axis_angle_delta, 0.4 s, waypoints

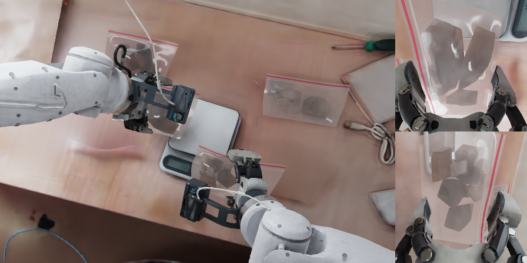R 360 -17 101, 56 36 -75, 80 1 60, 91. L 463 170 81, 26 -37 -89, -96 4 -29, 103. Camera 131 0 1043, 30 8 -95, 25 -97 0

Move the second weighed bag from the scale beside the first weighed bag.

right position: 4.2 5.5 -0.7; rotation: 0.48 0.87 0.06 0.4; gripper: 5.1
left position: 2.2 6.4 -0.4; rotation: -0.03 0.38 0.93 1.6; gripper: 6.3
